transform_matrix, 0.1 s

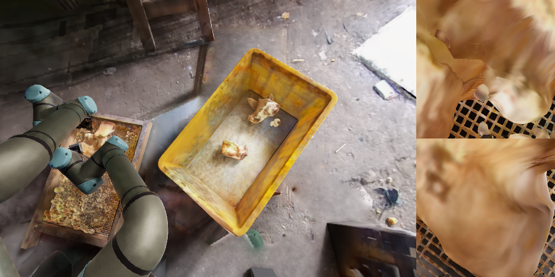R 424 585 40, 1 22 -98, 45 -87 -19, 60. L 625 659 37, -11 -3 -99, -36 93 1, 5. Camera 353 -44 967, 25 8 -96, 7 -100 -6
right matrix: 0.892 0.453 0.006 0.424 0.440 -0.870 0.221 0.585 0.106 -0.195 -0.975 0.040; gripper: 0.060
left matrix: -0.928 -0.356 -0.112 0.625 -0.355 0.934 -0.028 0.659 0.115 0.013 -0.993 0.037; gripper: 0.005

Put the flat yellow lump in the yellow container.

right matrix: 0.892 0.452 0.005 0.422 0.440 -0.871 0.219 0.585 0.103 -0.193 -0.976 0.026
left matrix: -0.928 -0.354 -0.112 0.626 -0.353 0.935 -0.028 0.659 0.115 0.013 -0.993 0.028; gripper: 0.004
